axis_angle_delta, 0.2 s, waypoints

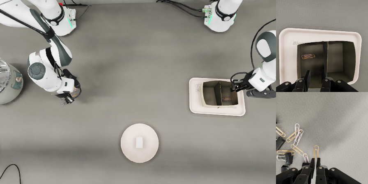R 516 -392 50, 0 -1 -100, 71 70 -1, 9. L 507 495 142, 1 -21 -98, 0 -98 21, 27. Camera 835 42 1035, -34 -4 -94, -1 100 -4

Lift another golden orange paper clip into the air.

right position: -0.4 0.1 0.8; rotation: 0.85 0.32 0.43 0.8; gripper: 0.0
left position: 0.3 0.3 -0.1; rotation: 0.23 0.95 0.21 0.9; gripper: 2.6
